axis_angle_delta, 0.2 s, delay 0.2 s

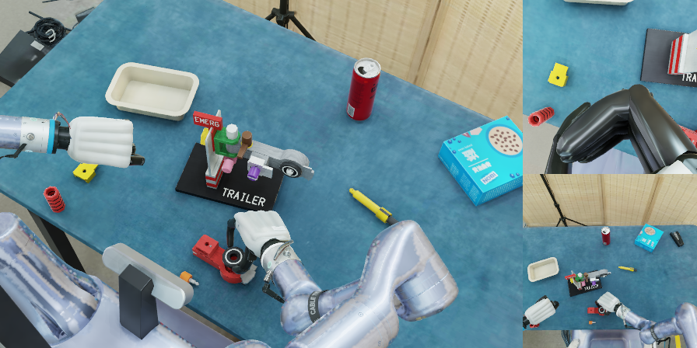R 289 32 58, -51 49 -71, 69 72 0, 42, tips -25 90 119, -43 122 140, -31 76 72, -48 78 65, -63 79 55. L 304 291 159, 25 9 -96, 40 -92 1, 44, tips 11 90 121, 31 125 141, 28 79 84, 44 75 72, 59 76 62. Camera -125 -304 1135, 46 31 -83, 55 -83 0

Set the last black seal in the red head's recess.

right position: 0.0 0.0 0.0; rotation: -0.04 0.67 -0.74 0.1; gripper: 0.0
left position: 2.3 5.2 0.9; rotation: -0.46 0.83 0.31 25.6; gripper: 5.2; thumb: 0.0 0.0 -0.1; index: 0.0 -0.1 0.0; little: 0.0 0.0 0.0
